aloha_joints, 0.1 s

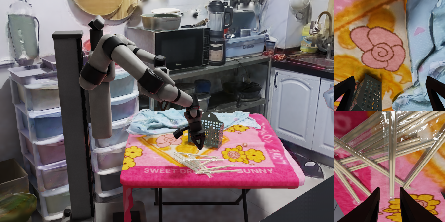R joints -57 41 -78 -89 -60 -27 -48, 440 -137 90, 21 -2 -98, 7 100 0, 25. L joints -27 79 -37 -137 -37 -44 -76, 303 180 189, -1 1 -100, -1 100 1, 89. Camera 37 -1744 871, 14 93 -34, 99 -15 0
[-0.467, 1.375, -0.646, -2.387, -0.641, -0.776, -1.320, 0.99, -0.990, 0.709, -1.357, -1.561, -1.040, -0.478, -0.840, 0.28]

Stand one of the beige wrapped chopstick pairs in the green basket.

[-0.467, 1.375, -0.646, -2.387, -0.641, -0.776, -1.320, 0.99, -0.977, 0.699, -1.358, -1.549, -1.050, -0.476, -0.833, 0.28]
